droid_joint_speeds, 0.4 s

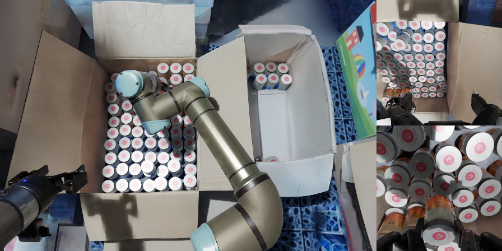R joints 121 -40 52 -119 -111 49, 734 178 160, 42 -15 -89, 35 94 0, 47. L joints 73 -127 111 -102 -83 -15, 372 367 441, 48 -1 -88, -1 100 -1, 88. Camera 309 57 1073, 27 1 -96, 2 -100 -1

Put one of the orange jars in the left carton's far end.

[0.00, -0.01, 0.02, -0.01, 0.00, 0.00, 0.93, 0.00, 0.00, 0.00, 0.00, 0.00, 0.00, 0.00]
